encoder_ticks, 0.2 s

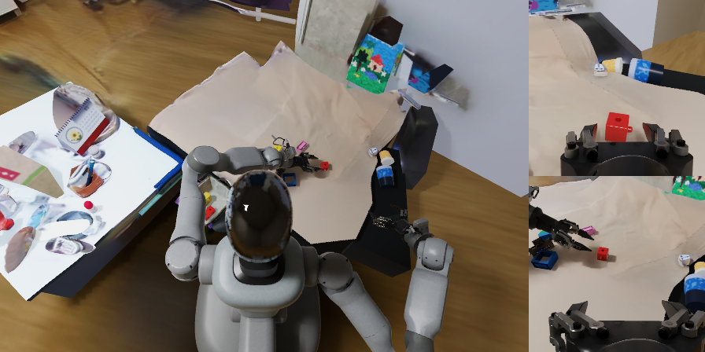R joints -132 51 111 121 51 -34 -50, 299 -472 205, 75 28 -60, 35 -94 1, 97. L joints 154 83 -88 -65 -93 -1 12, 585 -261 54, 27 -82 -50, -95 -31 0, 62. Camera -181 -7 1301, 48 1 -88, 6 -100 2
541,2628,3307,3428,2626,1656,1477,97,3803,2996,1045,1306,994,2037,2181,62

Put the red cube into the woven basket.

541,2628,3307,3428,2626,1656,1477,97,3817,3006,1032,1328,1006,2046,2186,62
